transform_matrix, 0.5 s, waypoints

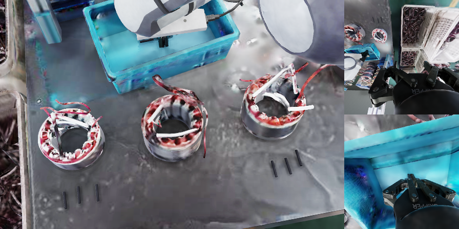R 600 -103 17, 0 1 -100, 9 100 1, 8. L 348 353 394, 47 0 -88, 2 100 1, 88. Camera -1 4 856, 44 -8 -89, -25 -97 -3
right matrix: -0.996 0.087 0.003 0.600 0.087 0.996 0.005 -0.103 -0.003 0.006 -1.000 0.017; gripper: 0.008
left matrix: -0.884 0.017 0.467 0.348 0.021 1.000 0.003 0.353 -0.466 0.013 -0.884 0.394; gripper: 0.088

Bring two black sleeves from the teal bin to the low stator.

right matrix: -0.996 0.088 -0.005 0.607 0.088 0.996 0.006 -0.097 0.005 0.005 -1.000 0.136; gripper: 0.000
